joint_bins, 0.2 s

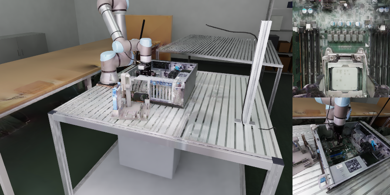R joints 56 -99 144 -135 -90 237, 334 -60 52, 0 0 -100, -100 0 0, 67. Camera 851 -1372 570, -33 85 -40, 93 37 0

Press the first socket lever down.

128 129 129 126 128 128 189
